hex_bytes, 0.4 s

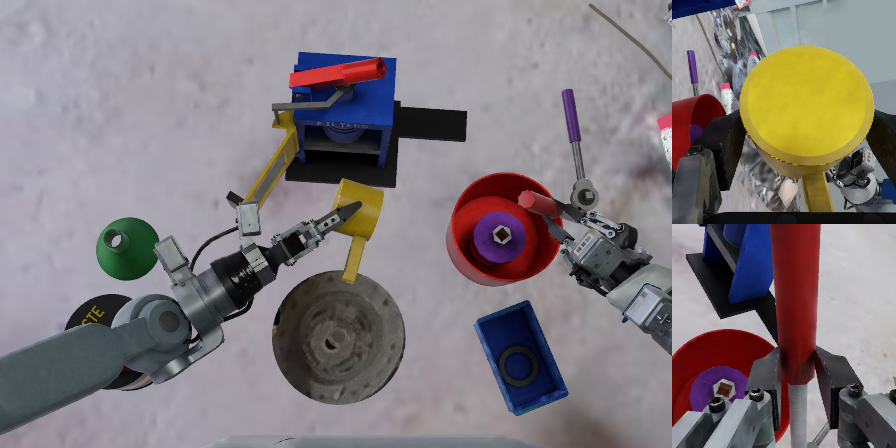R 281 1062 228, -47 56 68, 54 -43 72, 22. L 20 1039 225, 84 3 54, 12 -98 -13, 68. Camera 1329, 0 98 19, 100 0 0

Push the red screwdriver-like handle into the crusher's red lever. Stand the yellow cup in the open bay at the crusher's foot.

AB794B88156F93CD53FFF7517FA8527448796ADBBD
